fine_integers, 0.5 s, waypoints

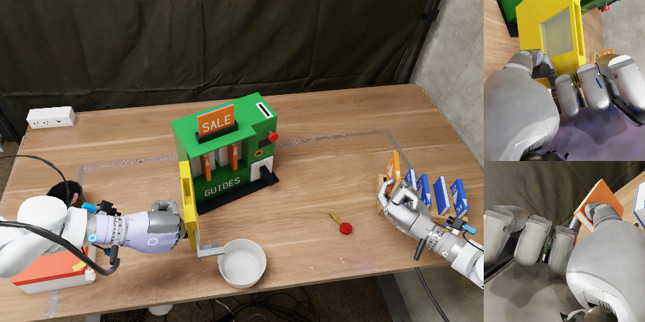R 502 -394 130, 92 -29 24, -30 -95 -2, 9, tips -57 -152 226, -55 -169 227, -30 -142 132, -9 -145 129, 10 -152 121. L 478 173 164, 83 -28 -48, -32 -95 1, 0, tips -47 169 208, -48 176 211, -24 157 120, -4 160 116, 15 165 107. Camera 35 94 876, 62 -11 -77, -18 -98 0
50179,-39419,13006,17841,-2979,22879,907,-5687,-15171,22612,-5534,-16854,22740,-3009,-14195,13207,-937,-14468,12857,954,-15202,12085,47846,17318,16421,25327,-4052,15012,0,-4677,16925,20774,-4850,17583,21087,-2448,15746,11973,-358,15953,11592,1531,16548,10742

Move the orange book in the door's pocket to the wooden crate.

49822,-39895,11580,17718,-3006,22953,0,-5700,-15148,22624,-5530,-16846,22736,-3009,-14195,13207,-939,-14472,12852,954,-15202,12085,47662,17948,15729,25532,-4017,14909,0,-4686,16907,20788,-4859,17606,21099,-2448,15746,11973,-357,15950,11596,1529,16553,10737
